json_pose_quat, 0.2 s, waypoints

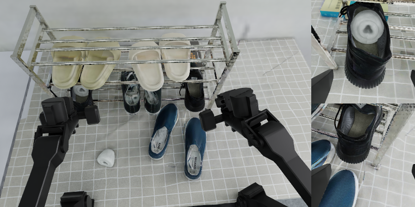R 296 -195 222, 70 13 -70, 27 -96 8, 86. L 325 317 183, 77 7 -64, 10 -100 0, 85. Camera -20 37 864, 47 -2 -88, -4 -100 0
{"right": {"position": [0.296, -0.195, 0.222], "rotation": [0.014, -0.911, -0.141, -0.388], "gripper": 0.086}, "left": {"position": [0.325, 0.317, 0.183], "rotation": [0.020, -0.904, -0.046, -0.425], "gripper": 0.085}}

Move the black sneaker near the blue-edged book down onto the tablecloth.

{"left": {"position": [0.325, 0.316, 0.183], "rotation": [0.021, -0.903, -0.046, -0.426], "gripper": 0.086}}
